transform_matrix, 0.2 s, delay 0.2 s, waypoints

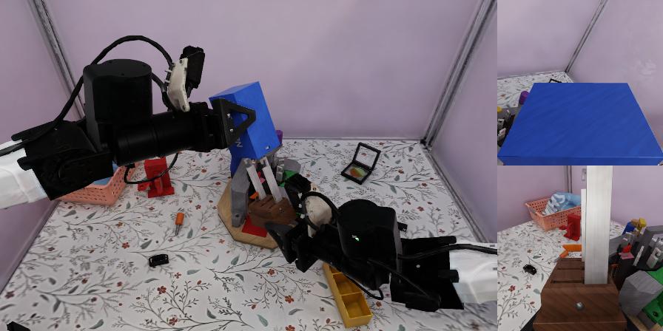R 215 -38 219, 70 66 -27, 69 -72 3, 52. L 275 42 396, 62 -77 -17, -64 -61 46, 71. Camera -171 12 679, 76 2 -65, 2 -100 0
right matrix: 0.173 0.694 0.698 0.215 0.203 -0.719 0.665 -0.038 0.964 0.027 -0.265 0.219; gripper: 0.052
left matrix: 0.460 -0.640 0.615 0.275 0.177 -0.613 -0.770 0.042 0.870 0.463 -0.169 0.396; gripper: 0.071

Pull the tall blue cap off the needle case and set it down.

right matrix: 0.165 0.693 0.702 0.215 0.173 -0.721 0.671 -0.037 0.971 0.011 -0.239 0.229; gripper: 0.012
left matrix: 0.460 -0.635 0.621 0.282 0.148 -0.634 -0.759 0.050 0.876 0.441 -0.197 0.399; gripper: 0.030
